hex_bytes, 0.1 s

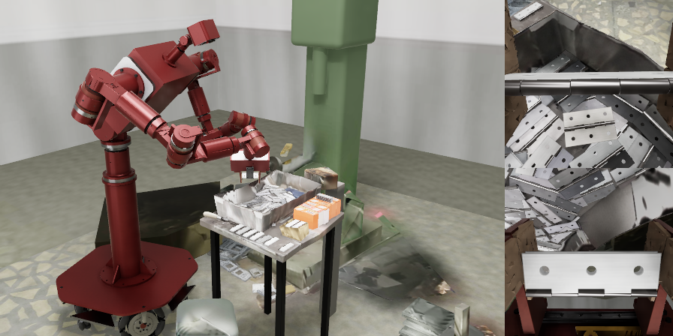R -8 690 1804, 1 79 62, -100 0 1, 63. L -8 709 1819, -1 58 -82, -100 0 1, 63. Camera 858, 0 34 94, 100 0 0

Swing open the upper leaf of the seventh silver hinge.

8048038008008008005407F17FC7ED7F97FC7F8517
